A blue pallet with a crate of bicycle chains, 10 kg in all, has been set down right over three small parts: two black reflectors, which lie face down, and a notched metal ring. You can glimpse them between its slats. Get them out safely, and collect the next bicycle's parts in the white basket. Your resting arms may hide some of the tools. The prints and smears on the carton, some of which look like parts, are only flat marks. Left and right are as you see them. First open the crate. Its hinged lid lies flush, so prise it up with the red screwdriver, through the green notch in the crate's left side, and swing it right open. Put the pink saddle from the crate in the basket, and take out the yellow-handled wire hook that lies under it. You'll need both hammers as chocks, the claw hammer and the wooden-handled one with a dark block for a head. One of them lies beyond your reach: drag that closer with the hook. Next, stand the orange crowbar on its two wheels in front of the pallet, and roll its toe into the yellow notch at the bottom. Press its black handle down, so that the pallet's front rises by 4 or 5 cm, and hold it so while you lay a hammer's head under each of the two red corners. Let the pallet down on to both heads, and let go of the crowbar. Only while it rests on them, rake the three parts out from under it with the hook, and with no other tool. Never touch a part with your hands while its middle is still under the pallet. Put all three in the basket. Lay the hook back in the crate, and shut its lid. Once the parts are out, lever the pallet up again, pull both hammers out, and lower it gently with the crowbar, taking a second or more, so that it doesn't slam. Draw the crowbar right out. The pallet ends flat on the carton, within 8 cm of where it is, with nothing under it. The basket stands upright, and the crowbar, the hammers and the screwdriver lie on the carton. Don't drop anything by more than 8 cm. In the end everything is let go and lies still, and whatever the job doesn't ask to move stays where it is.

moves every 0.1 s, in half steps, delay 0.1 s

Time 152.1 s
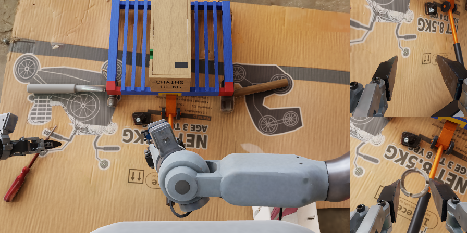C575 R495763300481591536592504538038e598686269 L428759299558579521581441500049e367627232

R556492467494518500490
R556494465492518500490
R558494467494520500490
R558494465494520500490
R558494465494518500490
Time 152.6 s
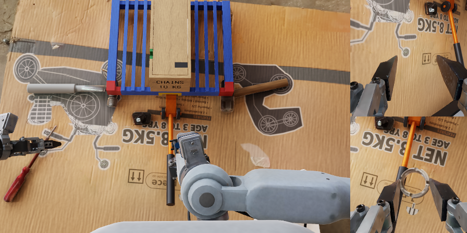C575 R509762292488593534597505523038e608684261 L428759299558579521581441500049e367627232

R558494467494518500490
R558494467494518498490
R558494467494520498490
R558494467494520500490
R558496465494518498490
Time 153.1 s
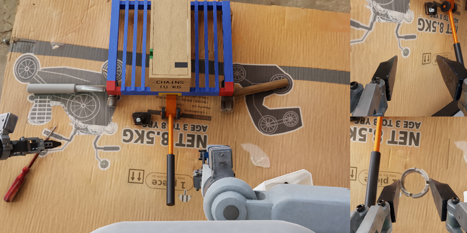C575 R524761284495595531600504505038e617680253 L428759299558579521581441500049e367627232

R558496467494518498490
R558494467494520500490
R560494467494520498490
R556496467494518498490
R558498467494518500490
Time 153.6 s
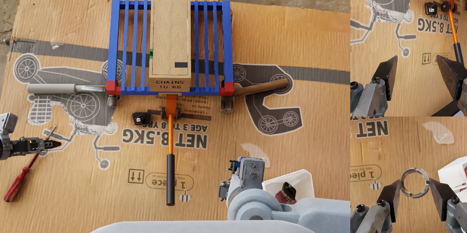C575 R540760275502597526599501487038e627672245 L428759299558579521581441500049e367627232

R560498467494518500490e538456460
R560498467494518500490
R558500467494518502490
R560500467496518502490
R562502467494518502490
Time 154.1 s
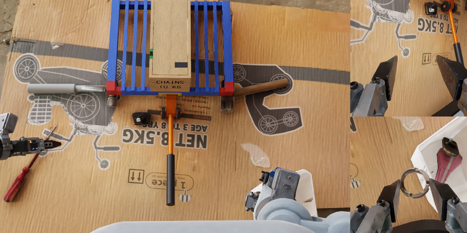C575 R555760267506598520596500471038e636661237 L428759299558579521581441500049e367627232

R560504467492518502490
R555504475496516502490
R545502476496514502490
R537502478496512502490
R520502491498506502490
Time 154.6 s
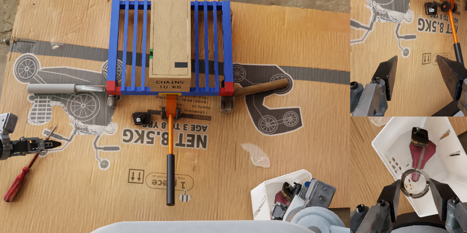C575 R569761259506599514591500458038e643646232 L428759299558579521581441500049e367627232

R518502493
R518502493500502500490
R520504491
R516504491498502500490
R516502493
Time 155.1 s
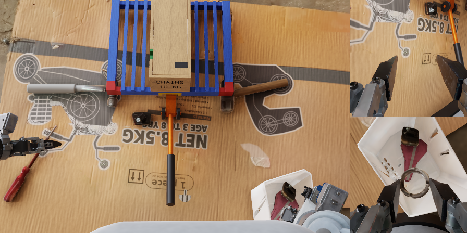C575 R574761256506599513589501455038e644640230 L428759299558579521581441500049e367627232

R516502493500502500490
R514504493
R514504491498504500490
R508502496
hold
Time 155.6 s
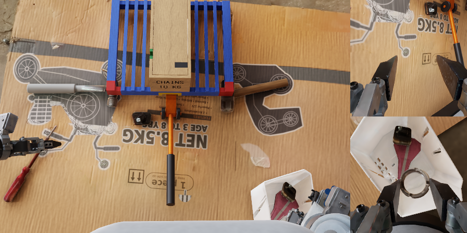C575 R577761255506599512589500454038e645637230 L428759299558579521581441500049e367627232

hold
hold
R502530502
R502560502
R502564498
R504564498
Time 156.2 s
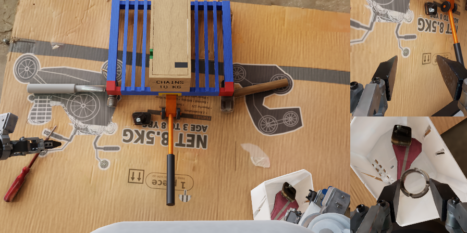C575 R577770255506599512588501453038e644642230 L428759299558579521581441500049e367627232

R504570500
R504564498
R506564498
R504570498
R504562496
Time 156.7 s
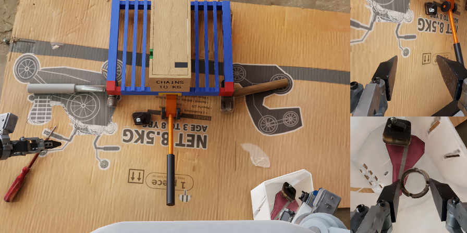C575 R577784256506599513588501453038e641651231 L428759299558579521581441500049e367627232

R504534496500500500514
R500510498500498500514e497508490
R498502498500498500512e499504490
hold
hold
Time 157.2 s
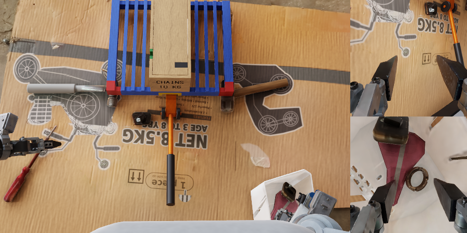C575 R578790255506599513589500454050e639656230 L428759299558579521581441500049e367627232

hold
hold
R500454502
R500406502
R496382504
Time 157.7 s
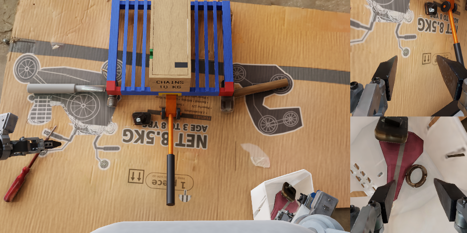C575 R578785255506599512589500454050e640653229 L428759299558579521581441500049e367627232

R490382503
R471398519500504504509
R452412534500508506509
R437446549503510510507
R437478551503512510500
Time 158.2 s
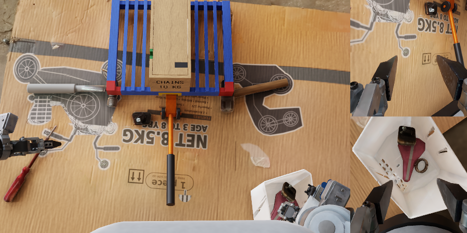C575 R573761258504599511587502450058e644641230 L428759299558579521581441500049e367627232

R442492545501512510500
R446498547500514508500e480560505
R446502547500514508500e476566507
R444502543499514510500
R448502541500514508500
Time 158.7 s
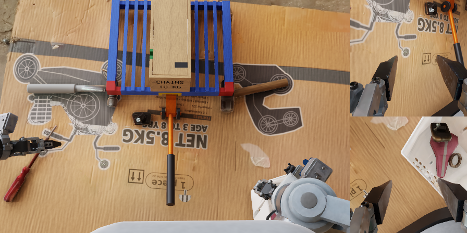C575 R557759269497599510580509440059e639654233 L428759299558579521581441500049e367627232

R443502549500516508500
R446504545500514508500
R448502547500514508500
R446502545498516508500
R446502545498514508500
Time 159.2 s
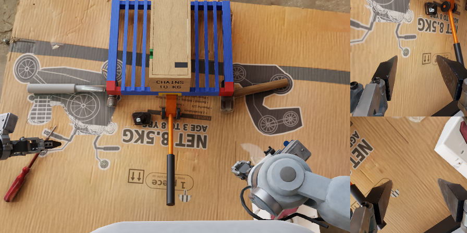C575 R543760279491599509570513430059e631668238 L428759299558579521581441500049e367627232

R446504545498514508500
R446504547498516508500
R448502545498514508500
R448504543498514508500e462528536
R446504545496516508500e460528540
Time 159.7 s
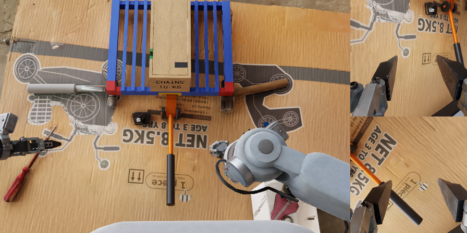C575 R528761289484598508560516421059e621680245 L428759299558579521581441500049e367627232

R448504543498514506500
R448504543498514506500
R446504545496514508500
R450504545496514508500
R450506545496516506500
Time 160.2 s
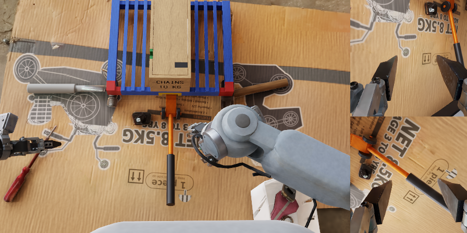C575 R514762300478597507548517414059e609687252 L428759299558579521581441500049e367627232

R446508543496516506500
R448506541496514506500
R452514544498516506500
R448520545498518508500
R452524540496516506500
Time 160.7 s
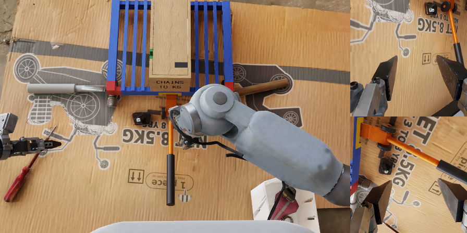C575 R500764310474596507535517408059e596693258 L428759299558579521581441500049e367627232

R458534538496516506500
R460542540498516506500
R464546532496516506500
R467552524496518506500e443526481
R473558525496518506500e443526475
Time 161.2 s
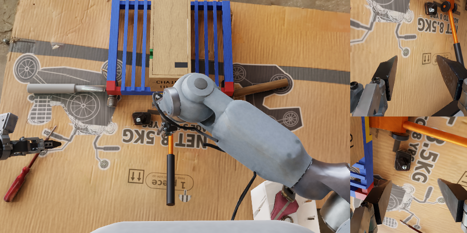C575 R487774321469594510519517403059e582698258 L428759299558579521581441500049e367627232

R475556517494516506500
R489538511496512502500
R494532504498508502500
R492534504498506502500
R494534500498506502500
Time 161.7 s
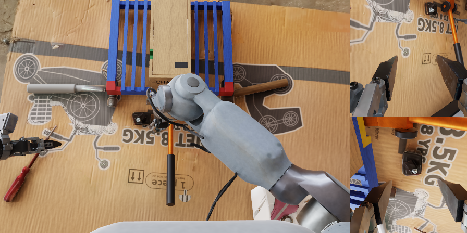C575 R483783325467594511510515402059e574702255 L428759299558579521581441500049e367627232

R494526502
R496522500
R496518500498504502500
R496516502
R496516500
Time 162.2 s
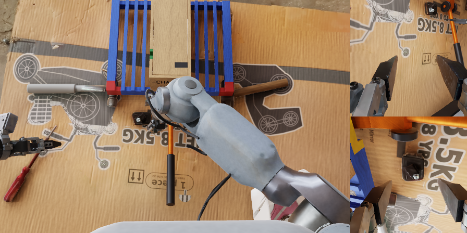C575 R482789326466593512506515401059e570703254 L428759299558579521581441500049e367627232

R496516500500502500500
R498512500
R498508498
R500504498e506498506
Re508498506
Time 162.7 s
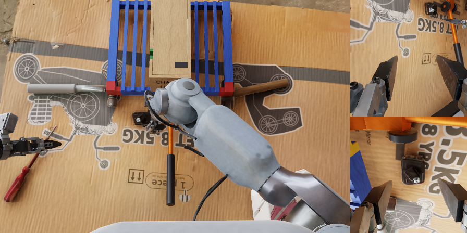C575 R481791325466593512505515401059e569703254 L428759299558579521581441500049e367627232

R506500502
R504500502
hold
hold
hold
hold
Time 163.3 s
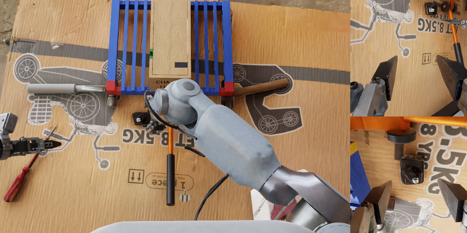C575 R481791325466593512505515401059e569703255 L428759299558579521581441500049e367627232

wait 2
R494514502500502500500
R488526503
R484530501498502502500
R492518502
R496514502
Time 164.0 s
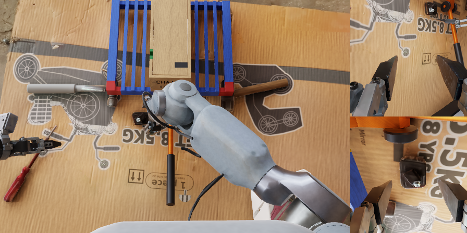C575 R479795326466593512504515401059e566703255 L428759299558579521581441500049e367627232

R492514504
R488514501500502500500e495494516
R492514502e497494516
R498516502
R496516500
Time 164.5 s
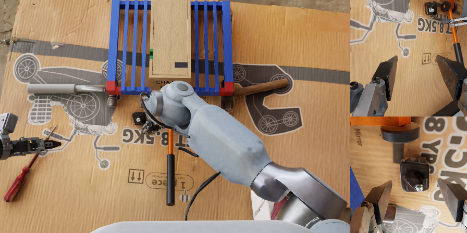C575 R478799327466593513502515401059e565702257 L428759299558579521581441500049e367627232

R490510497
R492504500500502500460
R496502500500502500460
R496502498498500502460
R498502498498500502464
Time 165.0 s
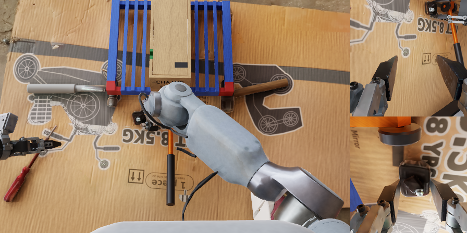C575 R477800327466593513502515401037e564702257 L428759299558579521581441500049e367627232

R498502498500500500464
R498502498500500500464
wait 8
R502470494
R505440490500498498490
R506422498
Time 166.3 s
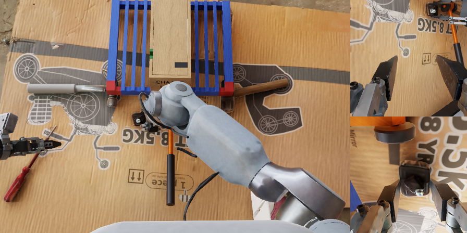C575 R478798326467594512502513401037e565702257 L428759299558579521581441500049e367627232

R500444504
R504442506504492496490
R510432499504486492490
R508418506506484492490
R504442506506488496490
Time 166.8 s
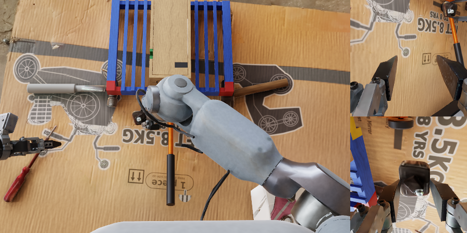C575 R479782323469595510509514401037e572700260 L428759299558579521581441500049e367627232

R512446501506488496490e518494507
R527442487504486492490e528492505
R525428485504486494490
R516450495504490496490
R524462491504490496490
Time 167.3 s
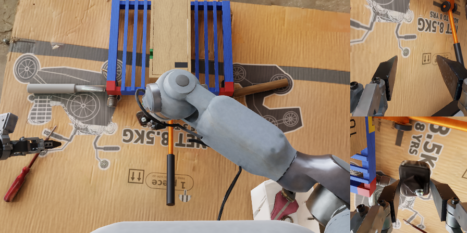C575 R484769320473596509521515403037e579697263 L428759299558579521581441500049e367627232

R543466474502488494490
R556468471504486494490
R554472469504484494490e551490483
R556482465504484494490e549490476
R554488461502486494490
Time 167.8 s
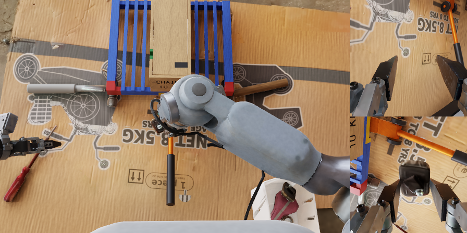C575 R495763313477597508533516407037e590694262 L428759299558579521581441500049e367627232

R558490461502486494490 L525504487496498500500
R556490461502484494490 L549506474494496500500
R558492459502484494490 L570506466494498496500
R556492459502486494490 L572506462494500496500
R558492459502486492490 L568508463494500498500
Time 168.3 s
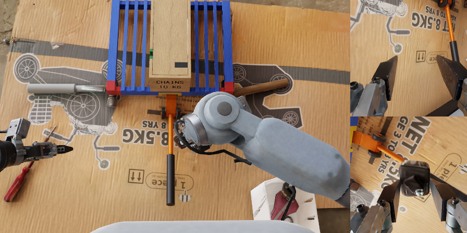C575 R510761303482598507546515412037e603689257 L436761295557580520581441503049e367628232

R558490459500484492490 L568508463494498496500
R556490459500484492490 L568506463494498496500
R558492459503486490490e550460495 L566508461494498498500
R558492459503486490490e550456495 L568506463494498496500
R558490463503486490490 L568506461492500496500
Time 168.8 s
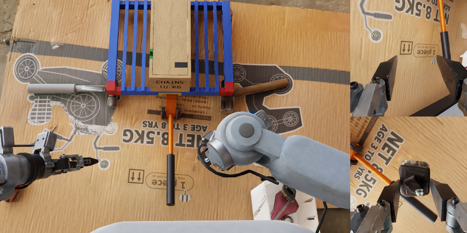C575 R527760291490599505559510420037e617681252 L454763286559579518579439508049e368632236

R556488465502486492490 L566506461492500498500
R556490461502484492490 L568506465494498496500
R556492459503484490490 L568506463494498496500
R556492457503486490490e541452490 L564508461494498498500
R556492457502486492490e543448488 L566506461494498498500e510536507
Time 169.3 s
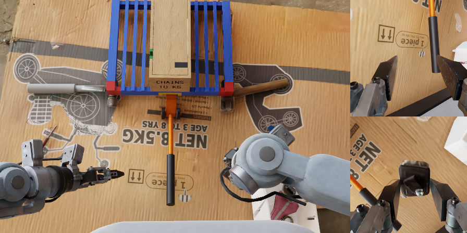C575 R541759281497600506569506428037e627671247 L470764279560579515578439513049e370639240

R558492461502486492490 L566506461492498496500e512540507
R556494461502484492490 L568508467494498496500
R556496457502484492490 L566510469494498498500
R556496455502484494490 L564516467494498496500
R556498455500486494490 L562522467494498496500
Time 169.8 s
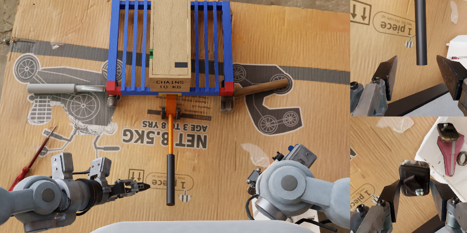C575 R555758273503600508578503437037e636659242 L484767272561578513576437517049e373647244

R558500455500486494490 L547542476494498500500
R556500457502484496490 L539554486
R552500457502486496490 L516538495e518536501
R544502462502488498490 L500516494e505514490
R534502470500490498490 L496504502
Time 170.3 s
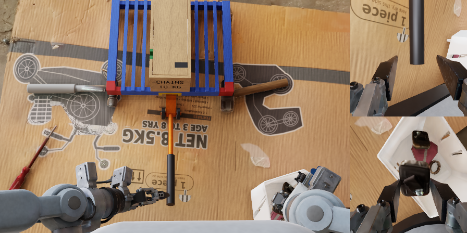C575 R568759263505599511586501448037e643645235 L494775268562578511575437519049e379658248

R521500481 L496502500
R513498487
R517498489502498500490
R521498487
R515498489500498500490
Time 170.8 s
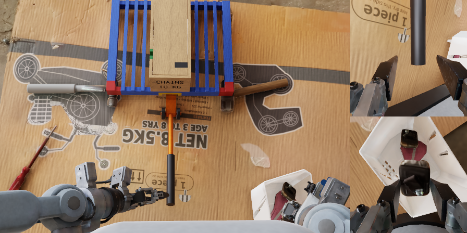C575 R574759258506599512587501452037e645638232 L494775268562578512575437520049e379658247

R512498491
R512498493502498500490
R512498493
R512500491500498498490
R506498496
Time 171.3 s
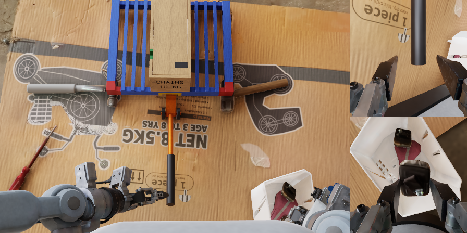C575 R577759256506599512588501453037e645634231 L494775268562578512575437520049e379658247

hold
hold
hold
R500522502 L514514503498500498500
R500546502 L528528505
R502560498 L536534508
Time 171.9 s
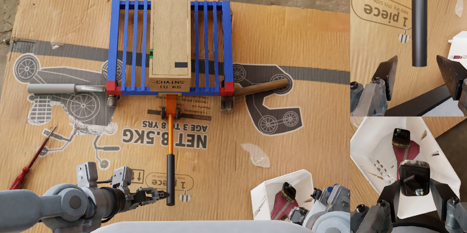C575 R577762256506599512589500454037e645636231 L495777268562578511575437520049e380660248

R504562498 L532534508
R504562498 L518522505498500502460
R502560500 L506508500498500502460
R504536500 L502500502500500500463
R504532500 L500502502500500500479
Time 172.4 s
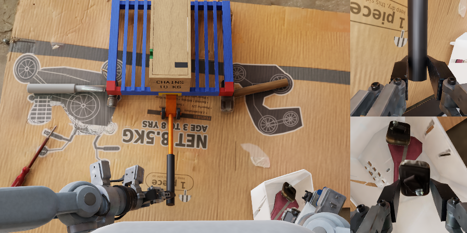C575 R578777255506599512589500454037e642647232 L501782269562578510575437520022e384666251

R500536500 L500502500500500500479
R500538498 L498502502500500500479
R502522500
R502518500
R500520502
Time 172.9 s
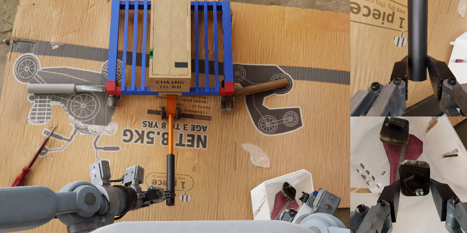C575 R578783255506599512589500454037e641651233 L501782269562578510575437520022e384666251

R498520500
R500516500e497512490
R500516500e497510490
R500516500
R498516502
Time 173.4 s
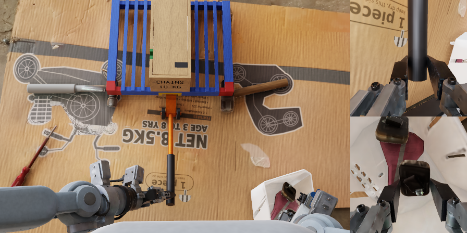C575 R578788255506599512589500453037e640654232 L501782269562578510575437520022e384666251

R498510502
R500504502502500500516
R500500502502500502516
R500500500500500502514
R504500498500500500505
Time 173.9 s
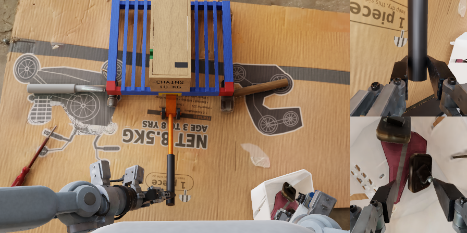C575 R577789255505599513589501454050e639655232 L501782269562578510575437520022e384666251

R502500502
hold
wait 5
R500470500 L496504498
R500440500 L492508496498500502490
R494424504 L490510493
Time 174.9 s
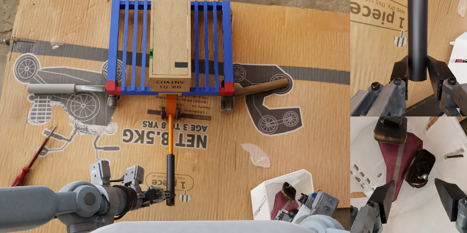C575 R579786255506599512589500454052e640652232 L501782269562577510575437520022e384666251

R490448505 L490510493
R492448504 L486514491498500504490
R496436504 L485516489498500506490
R494424506 L481520489498500506490
R492448506 L481520489498500506490
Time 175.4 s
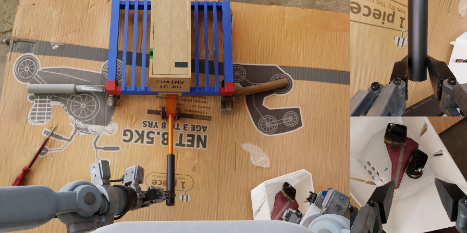C575 R579770255506599512588500453052e644642231 L501782269562577510575437520022e384666251

R487456523500502500490 L481526487502500506490
R486450543500504498490 L481532487504500506490
R484458545504504500493 L483528487
R481476551502508500500 L483528487504500504490
R481488561500512496500 L483536487508500504490
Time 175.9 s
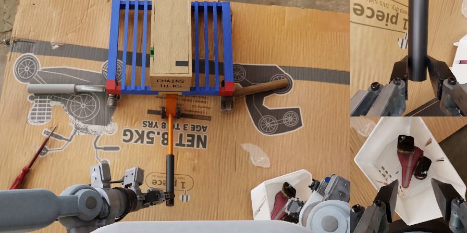C575 R577760261508599510586498449043e644640232 L500785269562577513575436517022e385668251

R476492583504512498500 L481540487508500504490
R478498579502514498500e479560519 L481540489506500506490
R482502577502514498500e477562521 L481540489506500506490
R476506575502516500500 L481540489508500506490
R480510573502516500500 L481532489504500506490
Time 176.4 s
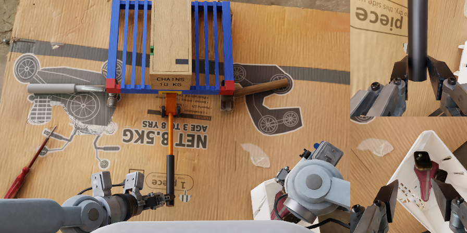C575 R572759277511599510580497440043e640652237 L500790269562576519575435512022e387671250

R480510577502516502500 L481522489
R482512573500516502500 L481518489
R482512577502516502500 L481518489
R482516575502518502500 L481518489
R484518571500518502500 L481518489
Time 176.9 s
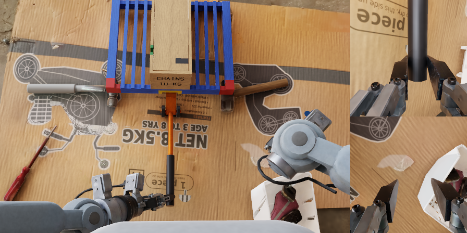C575 R567763294511599508571498429043e633663245 L500791269562576521575435510022e388672249

R482518571500518504500e472520547 L481518489
R484518571500518504500e473516549 L481518489
R486520573500518504500 L481518489
R482524569500518504500 L481518489
R484524571502518504500 L481518489
